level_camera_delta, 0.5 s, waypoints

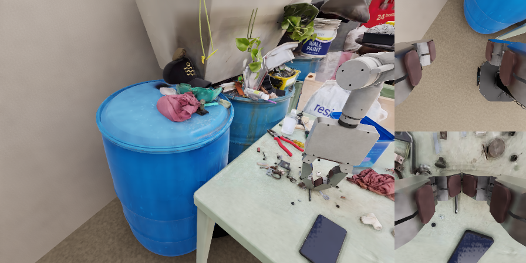R 434 571 469, 1 100 3, 91 1 -43, 13. L -511 307 212, 2 96 30, 100 -2 0, 102. Base. Camera 578, 0 56 83, 100 0 0

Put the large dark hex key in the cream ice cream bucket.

R498500496500499500501 L501500500500500500500 B500500500
